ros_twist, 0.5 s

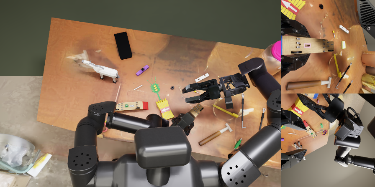R 365 -173 249, -11 93 -34, 48 36 80, 57. L 285 -212 82, 50 -50 -71, -71 -70 -1, 46. Camera 13 58 1315, 32 -1 -95, -1 -100 1

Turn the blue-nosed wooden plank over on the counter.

right_twist: {linear: {x: 0.000, y: 0.000, z: 0.000}, angular: {x: 0.00, y: 0.00, z: 0.00}}
right_gripper: {position: 0.057}
left_twist: {linear: {x: -0.001, y: 0.002, z: -0.039}, angular: {x: 0.00, y: 0.00, z: 0.00}}
left_gripper: {position: 0.001}
